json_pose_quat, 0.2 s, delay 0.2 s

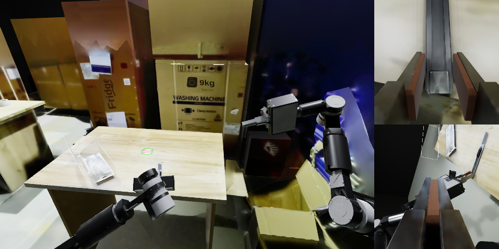R 714 -214 313, 8 95 -30, 30 -31 -90, 0. L 689 128 19, 61 5 -79, 9 -100 0, 21. Base. Camera 121 -2 601, 90 1 -44, 0 -100 -1
{"right": {"position": [0.714, -0.214, 0.313], "rotation": [0.580, -0.799, -0.101, -0.121], "gripper": 0.000}, "left": {"position": [0.689, 0.128, 0.019], "rotation": [0.013, -0.944, -0.041, -0.326], "gripper": 0.021}, "base": [0.000, 0.000, 0.000]}

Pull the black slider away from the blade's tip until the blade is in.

{"right": {"rotation": [0.580, -0.799, -0.101, -0.122]}, "left": {"position": [0.688, 0.129, 0.049], "rotation": [0.015, -0.945, -0.041, -0.324], "gripper": 0.000}}
